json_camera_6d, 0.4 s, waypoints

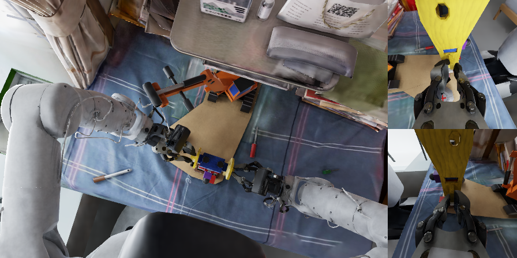R 112 121 1050, -93 -29 22, 32 -93 16, 8. L -11 81 1051, 81 49 33, -45 87 -19, 8. Camera 1192, 0 -16 -99
{"right": {"position": [0.112, 0.121, 1.050], "rotation": [-0.160, -0.219, -0.963, 0.324, -0.933, 0.158], "gripper": 0.008}, "left": {"position": [-0.011, 0.081, 1.051], "rotation": [0.383, -0.001, -0.924, -0.451, 0.872, -0.188], "gripper": 0.008}}

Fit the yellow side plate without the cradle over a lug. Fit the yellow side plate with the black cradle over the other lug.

{"right": {"position": [0.105, 0.120, 1.049], "rotation": [-0.118, -0.203, -0.972, 0.324, -0.933, 0.155], "gripper": 0.000}, "left": {"position": [-0.011, 0.081, 1.051], "rotation": [0.384, -0.002, -0.923, -0.451, 0.872, -0.189], "gripper": 0.000}}
